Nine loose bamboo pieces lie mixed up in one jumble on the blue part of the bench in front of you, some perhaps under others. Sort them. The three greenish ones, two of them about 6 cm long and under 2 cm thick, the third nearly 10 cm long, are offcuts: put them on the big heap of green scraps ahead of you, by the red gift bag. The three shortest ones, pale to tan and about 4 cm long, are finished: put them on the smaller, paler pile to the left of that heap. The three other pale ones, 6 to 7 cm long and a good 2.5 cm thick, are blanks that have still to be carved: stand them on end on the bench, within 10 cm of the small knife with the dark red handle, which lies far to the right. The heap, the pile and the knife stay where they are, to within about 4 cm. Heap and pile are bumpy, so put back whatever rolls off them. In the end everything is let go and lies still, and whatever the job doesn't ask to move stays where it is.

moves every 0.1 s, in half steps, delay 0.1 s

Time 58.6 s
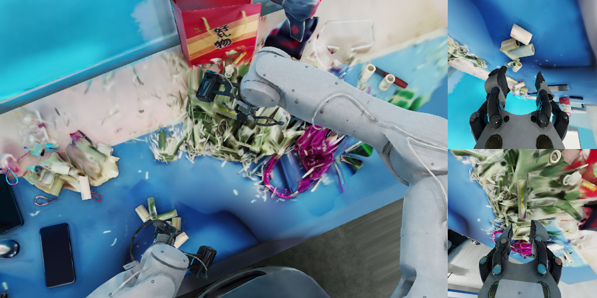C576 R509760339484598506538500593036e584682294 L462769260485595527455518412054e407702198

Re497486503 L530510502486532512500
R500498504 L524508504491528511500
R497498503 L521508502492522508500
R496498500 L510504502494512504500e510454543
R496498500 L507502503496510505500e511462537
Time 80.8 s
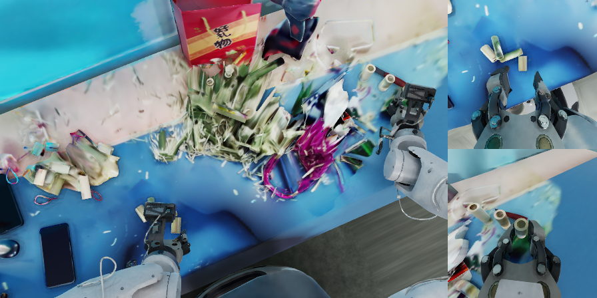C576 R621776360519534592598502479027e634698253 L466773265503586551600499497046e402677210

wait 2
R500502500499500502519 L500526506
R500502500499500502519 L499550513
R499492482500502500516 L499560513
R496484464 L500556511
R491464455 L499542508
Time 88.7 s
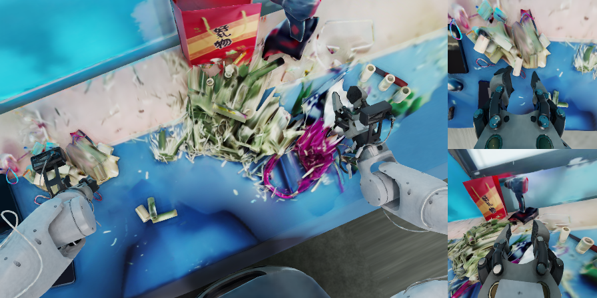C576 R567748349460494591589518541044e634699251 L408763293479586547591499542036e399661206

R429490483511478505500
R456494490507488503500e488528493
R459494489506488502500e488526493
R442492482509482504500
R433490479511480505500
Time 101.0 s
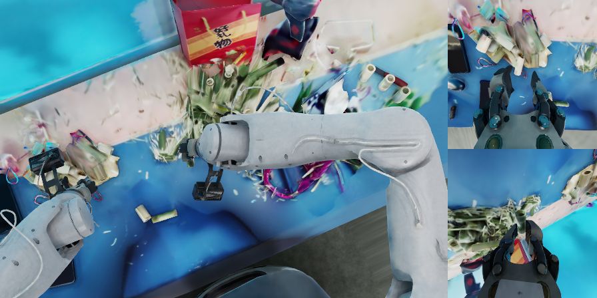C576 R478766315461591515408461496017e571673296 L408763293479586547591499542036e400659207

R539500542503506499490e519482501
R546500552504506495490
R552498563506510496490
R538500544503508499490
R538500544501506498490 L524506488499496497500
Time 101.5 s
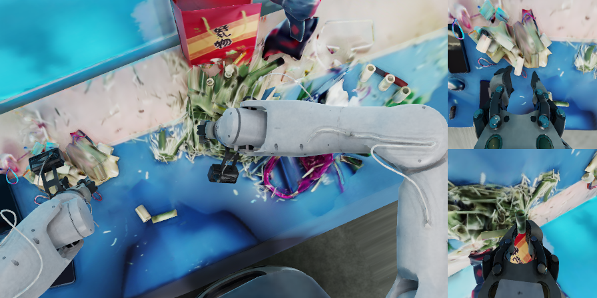C576 R489766327463591521407462501017e577670296 L408763293479586547591499542036e400659207

R546500552500506494490 L547512476495492496500
R554500564501508492490 L564516471492492494500
R537500546500506494490 L546510483495496496500
R538502544499506493490 L548506483496496494507
R545506549497506492490 L552506474493490495507
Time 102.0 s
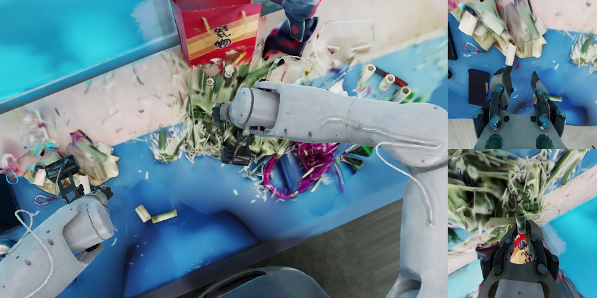C576 R499767338469593521406467505017e579669296 L418765287479588541587498549038e401661209

R551508560498506490490 L566508471493492495500e511504520
R534506542499504493490 L549506481495496496500e513492521
R531512541499504493490 L545508480494496498500
R534520542498504490490 L551510476494492498500
R540522545498506488490 L564514472492492494500
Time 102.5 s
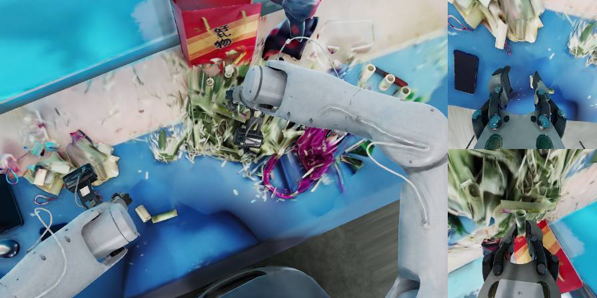C576 R509770350477595520404474510017e576669296 L431767281478591535583499555042e403662212

R524514525499504493490 L542510483495496496500e515496521
R510516513 L533510488497496497500e518488525
R504520506 L525512487
R507520503 L528514486496498498500
R506516502498500499490 L525514487497496497500
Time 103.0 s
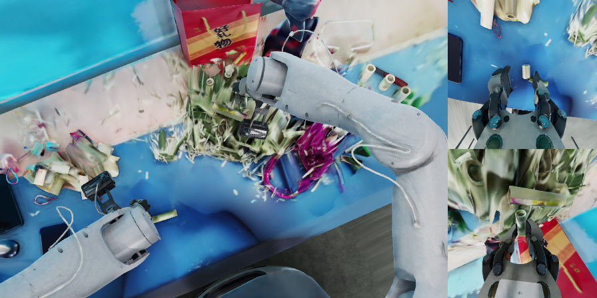C576 R512773354480596520403477512017e573672296 L439770278479593531581499559042e406664217

R506512502 L521510491e519484523
R504510502 L516508492496498498500e524472530
R504510502499500497490 L507504494
R502510501 L507504499
R502508501 L511506494498498499500e518482518
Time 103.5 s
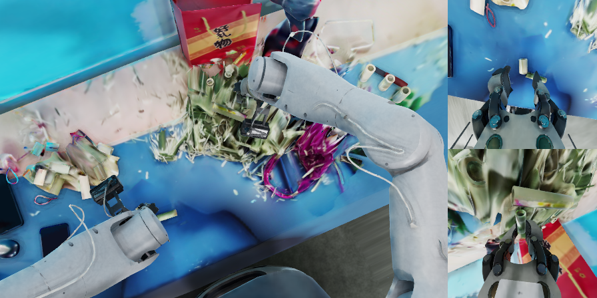C576 R513776355481596520403478512017e572674296 L444772276479593529580499561042e409662221

R504508502 L514506493e524474525
R502506501
R501504498
Le507492505
Le507492505
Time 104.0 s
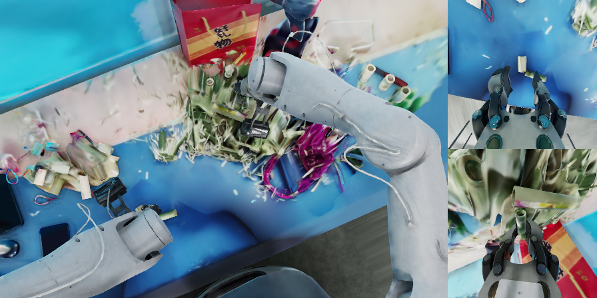C576 R513776355481596520403478512017e571674296 L445773275479594528579499561042e412660224

hold
hold
hold
R500502500498500499516 L498526504
R500502500498500499516 L493550506
R502484501500500500513 L490560502
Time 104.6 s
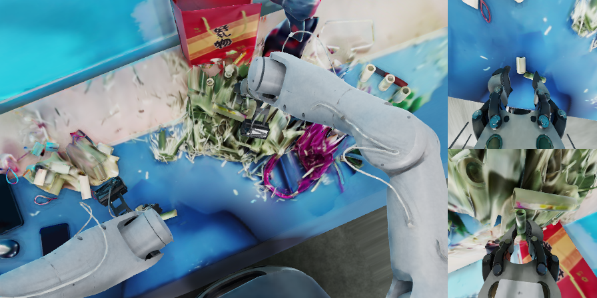C576 R513777355481596519403479512029e572673296 L445777276480594529579499561042e414661226

R505468498 L492558503e525524523
R506444500 L496544505e525512523
R508428501 L493528501
R506426502 L495520502
R503456503 L497512501500498500460
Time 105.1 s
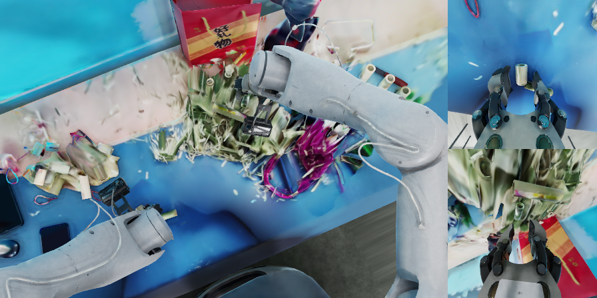C576 R514764354481596519403479512031e575668296 L444787277479594528579499561042e418665229

R503486503 L498506499500498500460
R504500500 L500502500500500500471
R504500500 L500502500500500500478
L500500500500500500478
R504498502 L500500500500500500478
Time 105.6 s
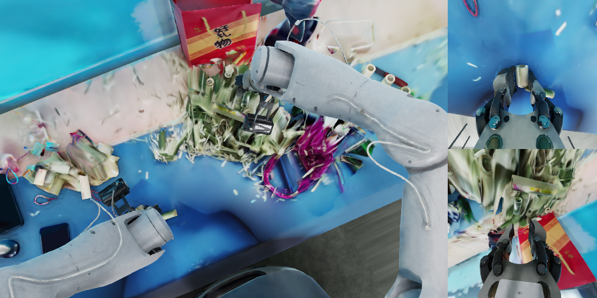C576 R514763354481596519403478512031e577665296 L444787277479594528579499562023e418666230

R503498503 L499480502
R503498503 L500462500
R503498503 L498466504e502464501
L499472502e507466503
L497472501
L499472502
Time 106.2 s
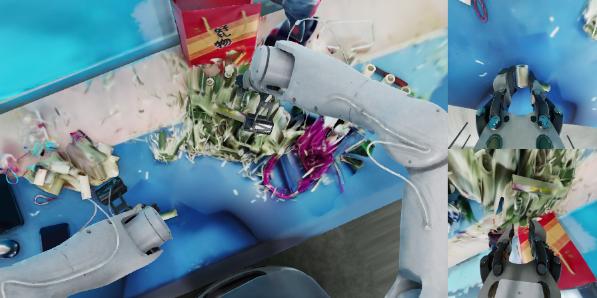C576 R514762354481596519403478512031e577665296 L444780277479594528579499561023e418659229

L498478499
L500482500
L500486500e509476504
L500486500e513474505
Re494490500 L497486501
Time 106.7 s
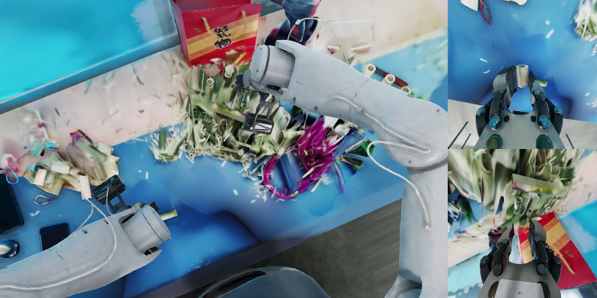C576 R514762354481596519403479512031e577665296 L444775277479594528579499562023e418655229

Re492488499 L500486500
L500490500
R496498500 L500496500
R496500500
R496500500
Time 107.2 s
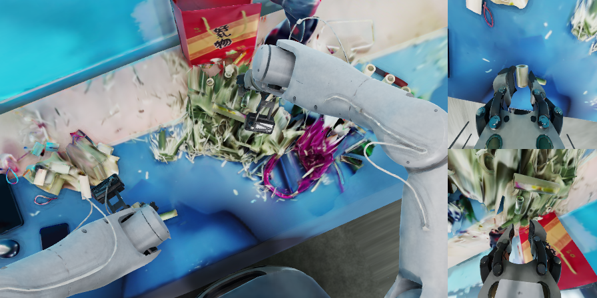C576 R515762354481596519403479512031e576664296 L444774277479594528579499562023e419652229

R496500498
R496500498
R496500498
R496500498
R496500498
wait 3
R485502483494504504500 L476494520502496501490
R475506466487510510500 L455488540503492503490
R473508456484512513500 L441482553506488507490
R486506472490508509500 L461488536505492504490
R486506472490508509500 L461492536505494504490
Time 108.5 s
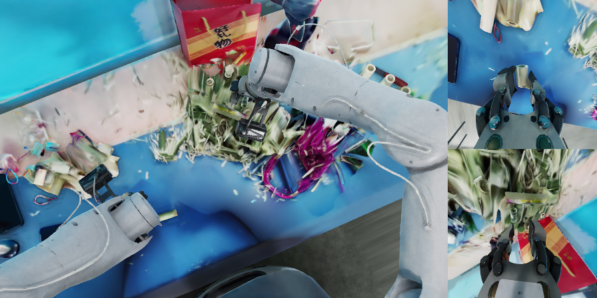C576 R509763347475596512406473520031e577665296 L436771284475593529575499566023e419652229

R479506463485512509500 L451494545504492506490e511498509
R476508458483514510500 L443492554504490506490e514500512
R485506474489508506500 L464494535503494503490
R486506472489508506500 L461496536505494504490
R478506460485512509500e498500499 L454500543505492504490
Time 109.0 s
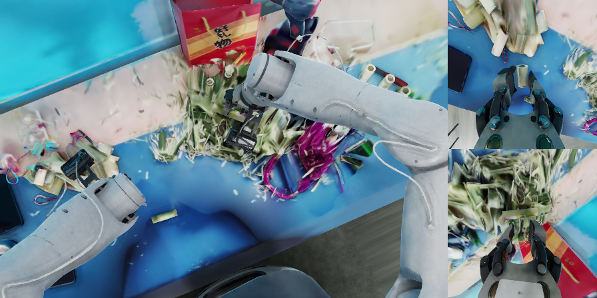C576 R504764340469595504410469532031e578667296 L425770293471591529570500571023e421653230

R474508454483514510500e497502501 L441498553506490507490
R486506472490508504500 L462500534505494504490
R481504468488508504505 L464504535505494504490
R473506456485512505505 L454508543504492506490
R467508449482514506500 L443508552506490507490
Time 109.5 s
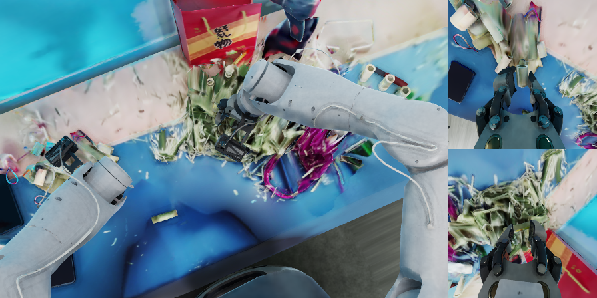C576 R498765330463593496417469546035e578668296 L413771304465589530564499577023e423658233

R480506466488508504500 L465506533503494503490
R477504462488510504500 L465514531503494503490
R466502447483518504500e489498500 L457522541505494504490
R467504443484516502500e487496501 L456522538504494506490
R469504446487514499500 L472526525503496503490
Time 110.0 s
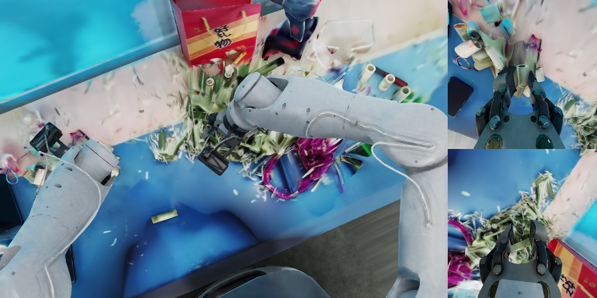C576 R490766318459590489425473560035e577670296 L403774313460587530559499581023e427667236

R464500442485518500500 L484532517
R462500441485516500500 L490534509501498503490
R462502441486518496500 L494520504
R459502437487520495500 L499506502
R460500436488516497500 L498498504
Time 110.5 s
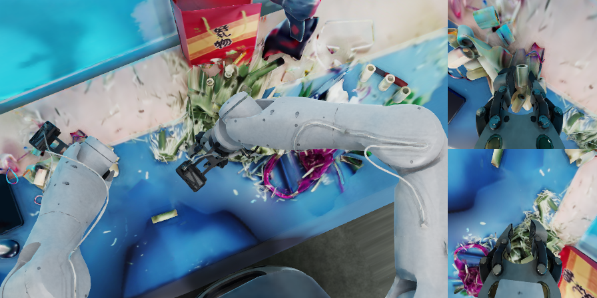C576 R482766306458590486436482575035e573670296 L401780315459586530557499582023e430674237

R461500438489518495500 L498498504
R462502436490520492500
R460502436492518492500
R460510436492518492500
R461516438493518491500e462530493
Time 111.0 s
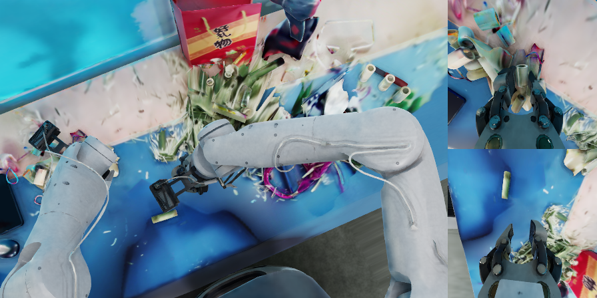C576 R471767291461591487453493588035e565672295 L400780316459586530557499582023e430674237

R465516440493516491500e462532493
R476510460495510496500
R481510473497508497500
R482512475498510495500
R480512470497508497500
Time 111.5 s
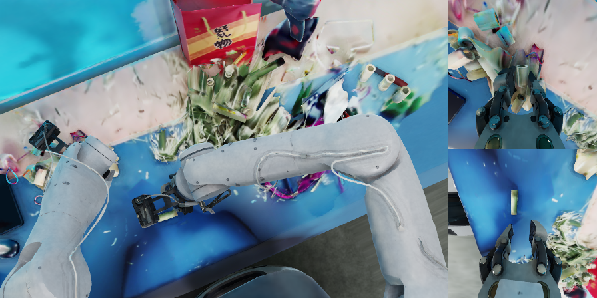C576 R465770281466593488464498593035e558677294 L400780316459586530557499582023e430674237

R482510475499506497500
R488508482499506497500
R489506485499504497500
R492506488499504497500
R492504488498504499500
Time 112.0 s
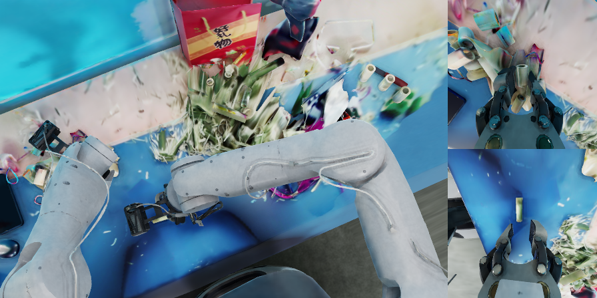C576 R462772277468594489468500595035e553679292 L400780316459586530557499582023e430674237

R492504488498504499500
R491506490499504497500
R492504492
R495502496
hold
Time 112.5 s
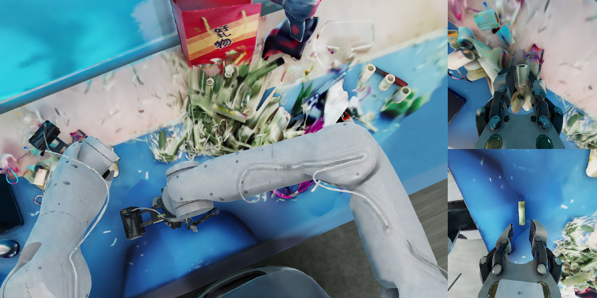C576 R461773275469594489470501595035e551680291 L400780316459586530557499582023e430674237

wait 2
R496524498 L500500500500500500515
R493550497 L500500500500500500515
R493562495 L503484497500500500512
R494560493 L507468494
R493544495 L509444495
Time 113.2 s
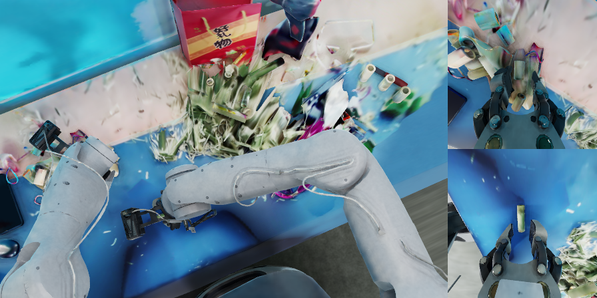C576 R459783275468594490471501596035e548685289 L401777315458586530558499582036e429671237

R498530495 L509430495
R497520497e500522494 L508430497
R499512497500500500465e503516497 L504460500
R499504497499502502465 L502486501
R501500503500500500478
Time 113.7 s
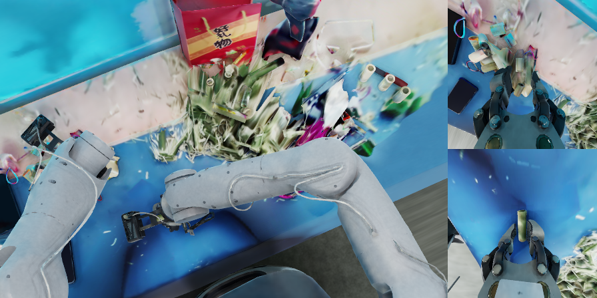C576 R458787274468594490471501596017e547690288 L403766315459586531558499582036e426661235

R502500501500500500485
R501500503500500500485
R501500503500500500485
R502478501
R502460501
R498464504
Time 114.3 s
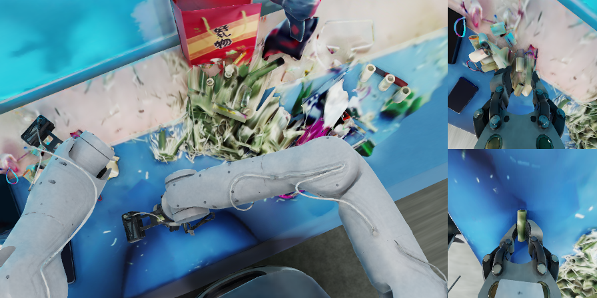C576 R459784273469594489471501596017e547688288 L403766314459586530557499582036e426661235

R500472506
R500474504
R498472504
R500476504
R501480503 Le510492506
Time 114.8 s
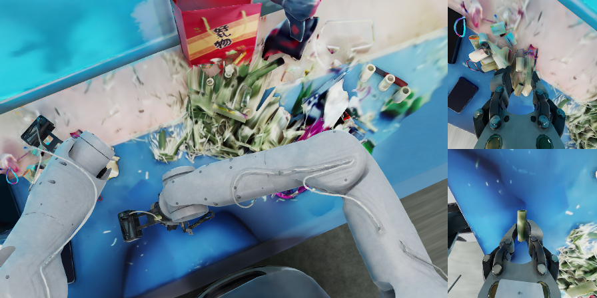C576 R458778274469594489471501596017e548685290 L403766314459586530557499582036e427661235

R500484504 Le512490507
R501486503
R501486503
R501484503
R500488504e510504502
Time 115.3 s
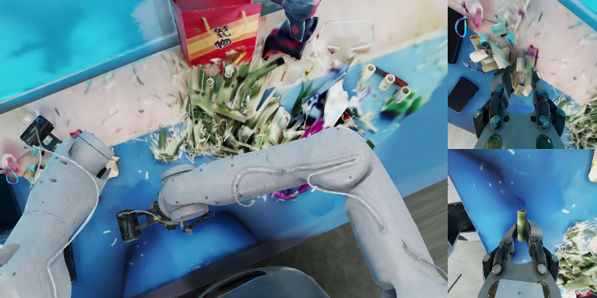C576 R459775273469594489471501596017e549683290 L402766314458586530557499582036e428660236

R500494504e508506501
hold
hold
hold
R516490524503502499490 L487492473
R528478546 L474484448
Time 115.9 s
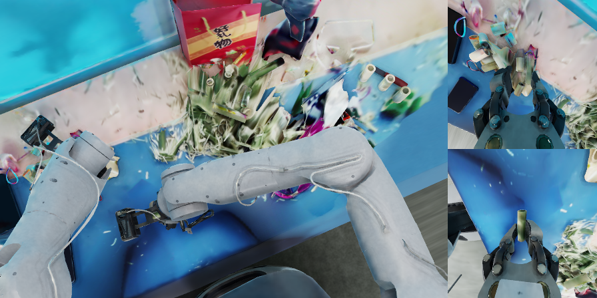C576 R459773274469594490471501596017e550683291 L403766314459586531558499582036e427659235

R532470563505504498490 L462480434
R522478546505504498490 L475486457
R521482543 L476486458
R527482550504502500490 L471480449
R532480568507506499490 L462478436
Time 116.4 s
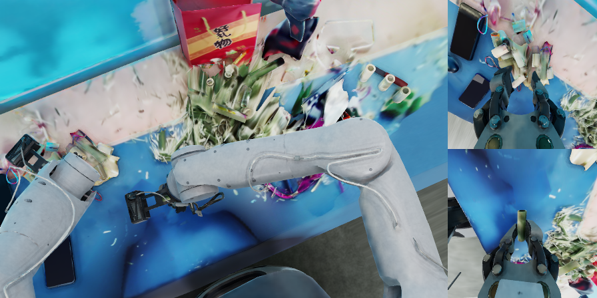C576 R466768287470595494473498596017e557679293 L395761299459586530558499582036e418650227

R525488545505504498490e524498506 L476484458
R526494548505504498490e524504504 L476484458
R530498554503504497490 L471482449
R537498567506504496490 L462480436e460476440
R523498549505504498490 L476486458e471488455
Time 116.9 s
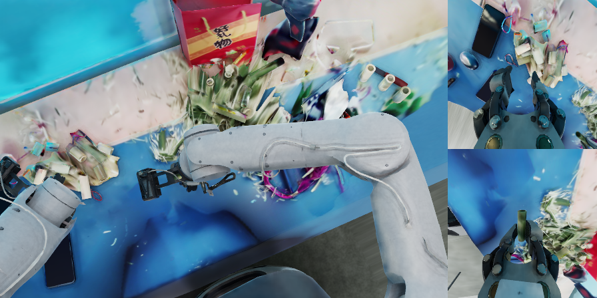C576 R473766300472596498475494597017e563677295 L388757286459586530558499582036e411643217

R524498547504504500490 L478486458
R531500556505504498490 L472480447
R537500572506506496490 L462478436
R525498549 L476484460
R524498547504504500490e519508501 L478486458
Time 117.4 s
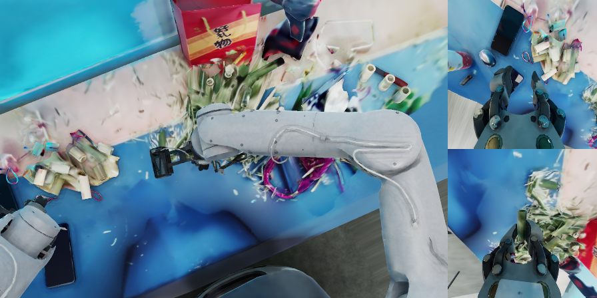C576 R480766313474597503478491597017e568676295 L382753274459586530557499582036e405638204

R529500555507502499490e522510500 L472482447
R537502567505506498490 L465480433e476488427
R526500546 L476486458e482494445
R526498548504504500490 L492494484
R530500558507502499490
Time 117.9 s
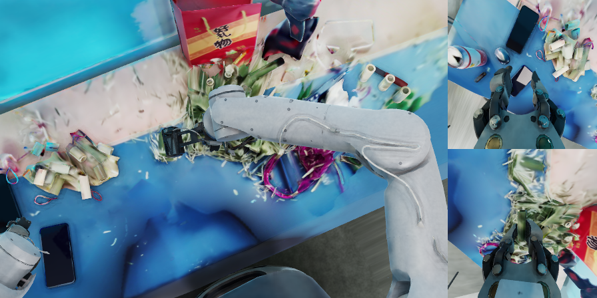C576 R486766324475597507480488597017e571677296 L377750263459586530557499582036e402635194

R538500570508506497490
R525500545503504497490
R525500545503502499490
R530500558505504498490
R537502567508506497490
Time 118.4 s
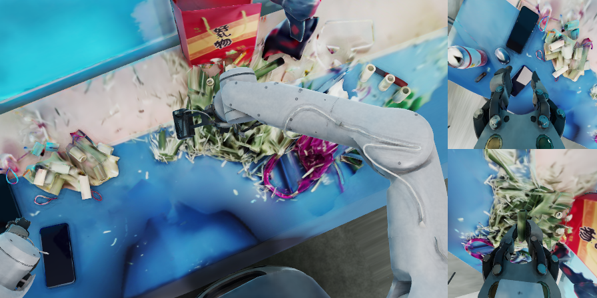C576 R492766336477597511482485597017e572677296 L377750263459586530557499582036e402635194

R524502542e505512498
R520506534503502499490e503516499
R520510536502502501490
R521510539504504500490
R516508528
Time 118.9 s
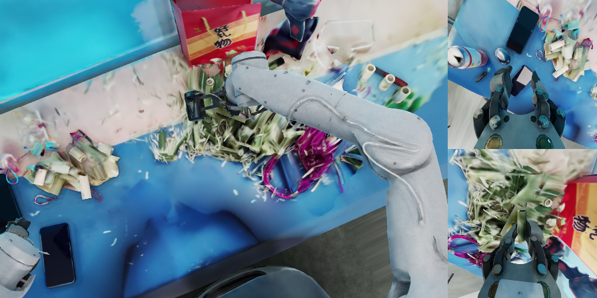C576 R499768349479596516485480597017e572680295 L377750263459586530557499582036e402635194

R508506516
R506512511
R501516507
R502516505
R500514504501500498490
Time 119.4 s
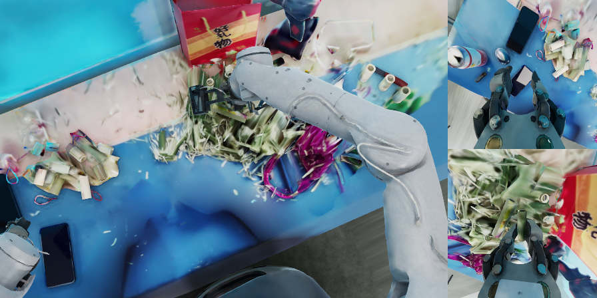C576 R501770352479596516485480597017e571681295 L377750263459586530557499582036e402635194

R503514503
R501514503
R502512505
R499508502
R498504499
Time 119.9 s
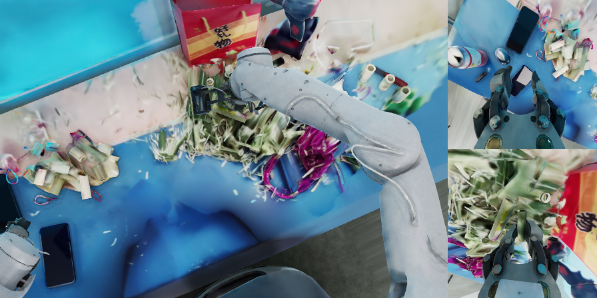C576 R502773353480596517485480597017e569682295 L377750263459586530557499582036e402635194

hold
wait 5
R500500500502500501516
R500500500502500501516
R502500501500500500513
R504500502
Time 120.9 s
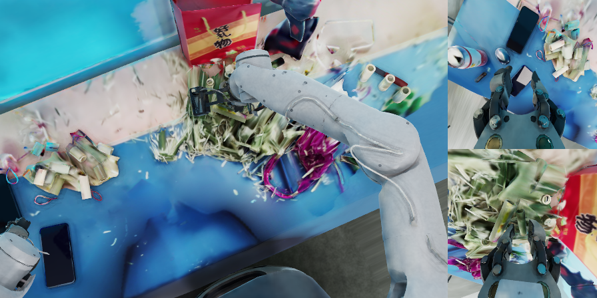C576 R501773353479596517485479597031e569683295 L377750263459586530557499582036e402635194

R504500502
hold
hold
R508474497
R513450495
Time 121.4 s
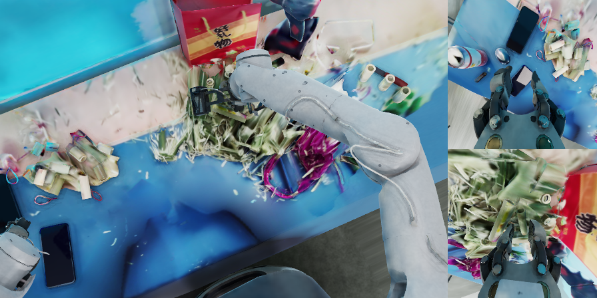C576 R502772352480596517484480597031e572681295 L377750263459586530557499582036e402635194

R532434490
R550432480
R562448476
R565462475
R567470474
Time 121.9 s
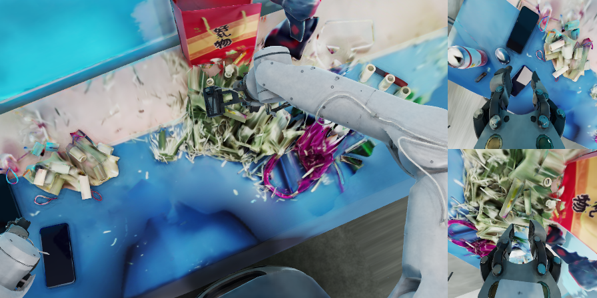C576 R513759346479596517484479597031e587674294 L377750263459586530557499582036e402635194

R543482485e551500487
R543484485e550504484
R553480472
R565478473
R545480486
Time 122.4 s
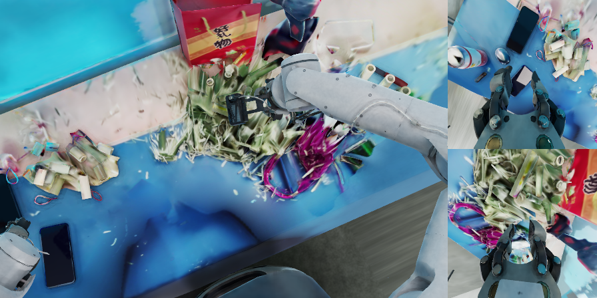C576 R526754341479596517484479597031e602673290 L377750263459586530557499582036e402635194

R536486487
R534486486
R533488488
R528490490
R523492492
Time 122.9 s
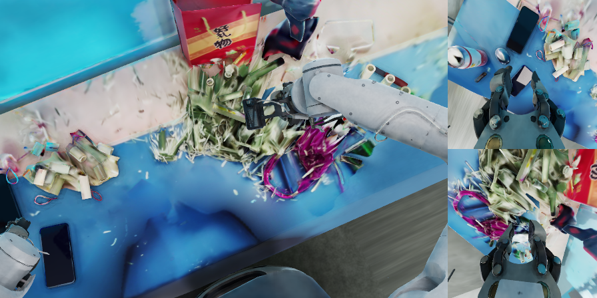C576 R533752337479596517485479597031e610671286 L377750263459586530557499582036e402635194

R520492493
R518492494
R515494495
R515494495
R515494495
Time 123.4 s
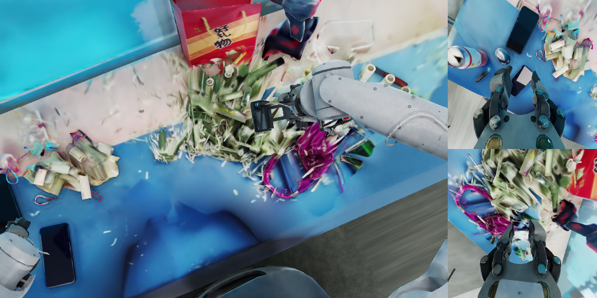C576 R537750336479596517485479597031e614671284 L377750263459586530557499582036e402635194

R512496496
R507498499
hold
hold
hold
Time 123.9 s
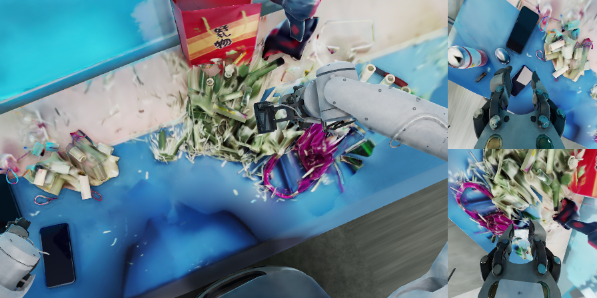C576 R538750335479596517485479597031e615671283 L377750263459586530557499582036e402635194

hold
hold
hold
hold
hold
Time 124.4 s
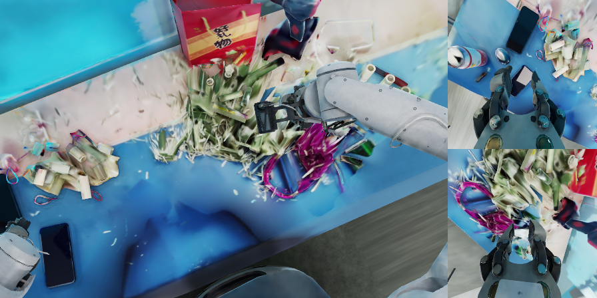C576 R538750335479596517485479597031e615671283 L377750263459586530557499582036e402635194

hold
hold
hold
hold
hold
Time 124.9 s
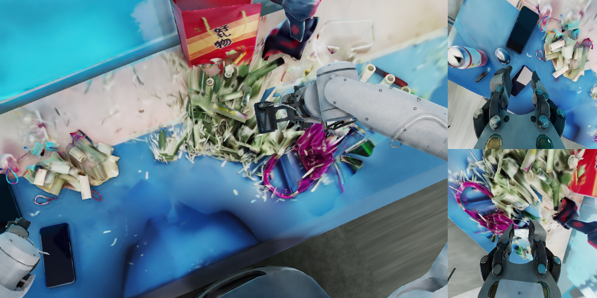C576 R538750335479596517485479597031e615671283 L377750263459586530557499582036e402635194

done
